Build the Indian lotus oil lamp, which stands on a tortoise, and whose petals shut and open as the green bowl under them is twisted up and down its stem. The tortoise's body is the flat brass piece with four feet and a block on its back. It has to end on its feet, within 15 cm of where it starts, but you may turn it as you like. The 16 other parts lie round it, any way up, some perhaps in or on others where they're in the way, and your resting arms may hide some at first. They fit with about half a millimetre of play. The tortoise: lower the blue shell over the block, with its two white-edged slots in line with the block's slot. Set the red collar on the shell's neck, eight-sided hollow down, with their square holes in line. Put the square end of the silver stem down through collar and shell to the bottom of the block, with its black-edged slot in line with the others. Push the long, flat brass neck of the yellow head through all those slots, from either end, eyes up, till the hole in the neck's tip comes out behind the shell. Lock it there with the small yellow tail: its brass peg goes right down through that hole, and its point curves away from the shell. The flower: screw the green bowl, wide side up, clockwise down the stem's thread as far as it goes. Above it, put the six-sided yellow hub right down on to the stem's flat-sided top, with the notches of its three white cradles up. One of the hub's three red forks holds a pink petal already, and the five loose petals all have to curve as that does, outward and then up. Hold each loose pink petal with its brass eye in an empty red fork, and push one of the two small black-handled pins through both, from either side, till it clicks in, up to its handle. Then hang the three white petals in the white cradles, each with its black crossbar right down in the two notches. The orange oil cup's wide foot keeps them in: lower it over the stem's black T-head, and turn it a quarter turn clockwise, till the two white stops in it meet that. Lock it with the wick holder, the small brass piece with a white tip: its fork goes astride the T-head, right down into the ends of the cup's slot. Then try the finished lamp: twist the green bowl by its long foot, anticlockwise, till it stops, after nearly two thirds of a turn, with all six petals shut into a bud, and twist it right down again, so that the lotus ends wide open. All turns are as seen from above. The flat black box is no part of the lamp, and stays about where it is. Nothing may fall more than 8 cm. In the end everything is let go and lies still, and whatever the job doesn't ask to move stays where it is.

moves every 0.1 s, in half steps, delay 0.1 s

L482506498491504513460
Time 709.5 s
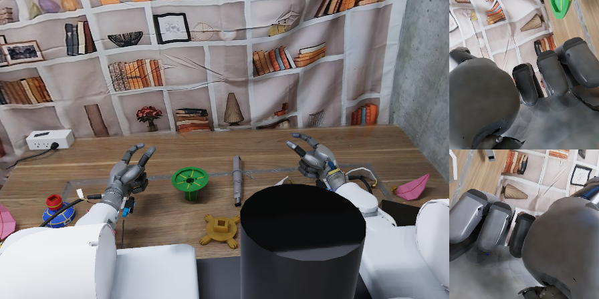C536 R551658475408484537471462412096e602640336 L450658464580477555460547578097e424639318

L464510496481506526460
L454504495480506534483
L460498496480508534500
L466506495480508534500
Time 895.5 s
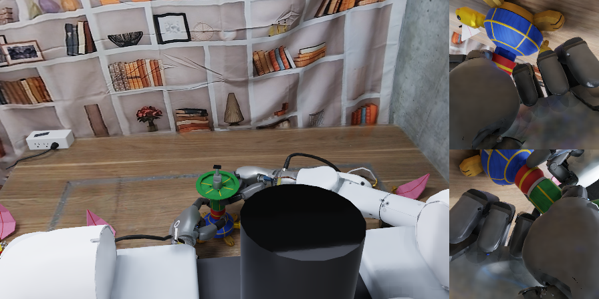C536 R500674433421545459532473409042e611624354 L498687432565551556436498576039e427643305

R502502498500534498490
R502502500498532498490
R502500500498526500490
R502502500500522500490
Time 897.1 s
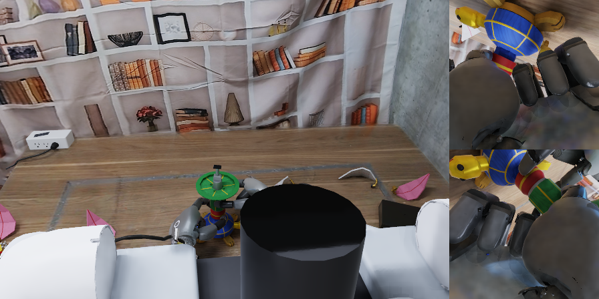C536 R500674432411545504482473405042e615631338 L498687432565551556436498576039e427643305

hold
hold
R500500500500500500527
R500500500500500500527
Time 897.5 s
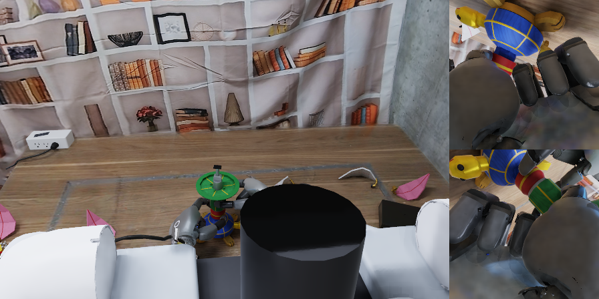C536 R500674432411545504482473405045e615631338 L498687432565551556436498577039e427643305

R500498500500500500515
hold
hold
hold
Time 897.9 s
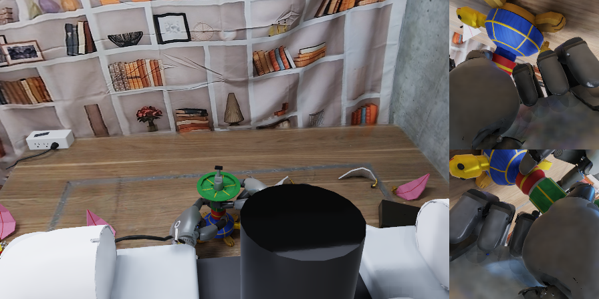C536 R500674432411546504482473405063e615631338 L498687431566550556436498577039e427643305

hold
R512494501500496500500
R526490503500494500500
R533486509500494500500
R529484507500494500500
R537480508502492500500 L496500502500514500490
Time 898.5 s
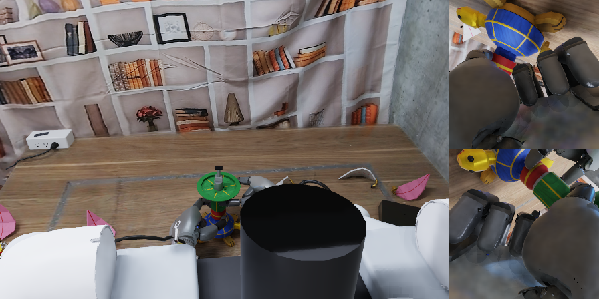C536 R504672432411545500486472405063e619627338 L498687431566550556436498577039e426643305

R547474511502488500500 L494500503500528500490
R555470514502486500500 L490500503500534502490
R559466514502486500500 L487502505502532502490
R537476514502494500500 L487502507502532502490
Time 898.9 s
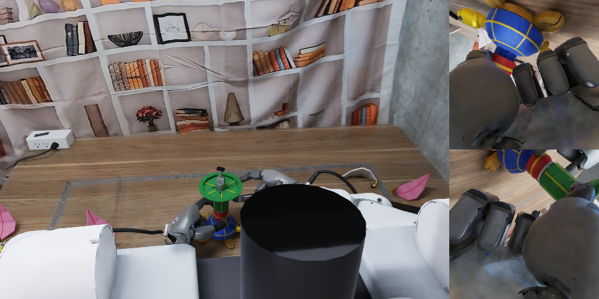C536 R513668432411545491495472404063e625620338 L500687430576550542453499588039e420638308

R513488511 L487502509500532502490
L483502512500532502490
L483500512502532502490
L487500513502532504490
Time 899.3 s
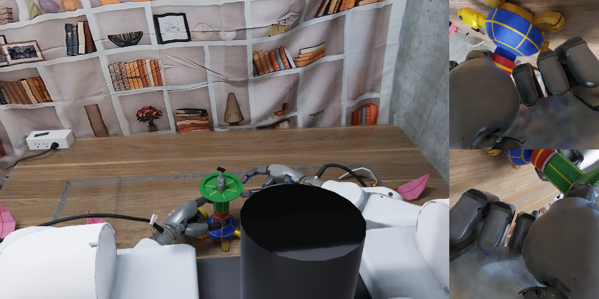C536 R517666434411545490496473404063e628617338 L500687430584549521476499597039e415634315

L488498515502532504490
L488498515502532502490
L488498515502532502490
L486498517500532502490
